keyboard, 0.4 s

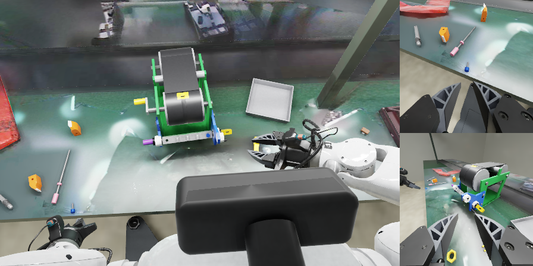R 159 704 359, -81 44 40, 44 0 90, 35. L -369 834 176, -29 77 57, 89 0 46, 35. Camera 872, 0 87 50, 100 0 0

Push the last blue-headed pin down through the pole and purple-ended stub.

L> a8 f6 w14 i6 e4 j2
